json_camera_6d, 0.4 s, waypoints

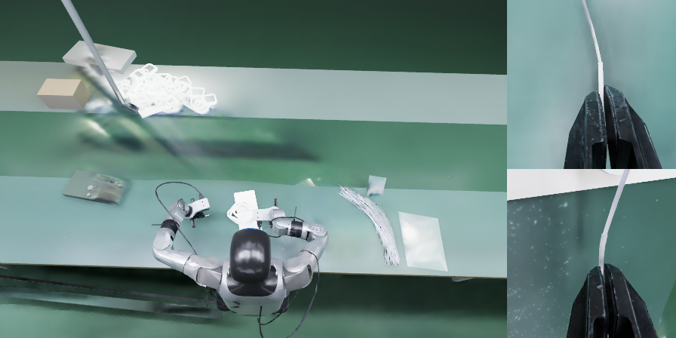R 77 194 1232, -12 5 99, -6 -100 4, 0. L -231 213 1228, 44 32 84, 35 80 -49, 0. Camera 1191, 1 -51 -86
{"right": {"position": [0.077, 0.194, 1.232], "rotation": [-0.991, 0.057, -0.123, -0.062, -0.997, 0.039], "gripper": 0.000}, "left": {"position": [-0.231, 0.213, 1.228], "rotation": [0.827, -0.511, -0.235, 0.355, 0.798, -0.488], "gripper": 0.000}}

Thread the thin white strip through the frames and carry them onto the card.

{"right": {"position": [0.071, 0.193, 1.230], "rotation": [-0.988, 0.071, -0.137, -0.075, -0.997, 0.025], "gripper": 0.000}, "left": {"position": [-0.232, 0.216, 1.230], "rotation": [0.833, -0.504, -0.228, 0.350, 0.799, -0.488], "gripper": 0.000}}
